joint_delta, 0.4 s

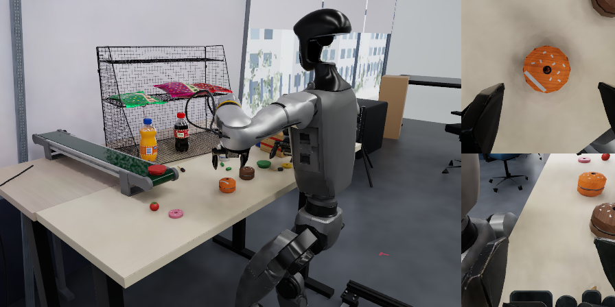R joints -16 -66 49 -2 43 -31 63, 149 -67 59, -16 95 -27, 99 16 -2, 67. L joints -16 81 -1 -41 -110 74 23, 195 154 84, 33 -29 -90, -66 -75 0, 70. Camera -401 902 443, 59 -75 -32, -78 -62 1

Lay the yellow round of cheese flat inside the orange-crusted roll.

R660328431567612354496500 L497524445496526450491499
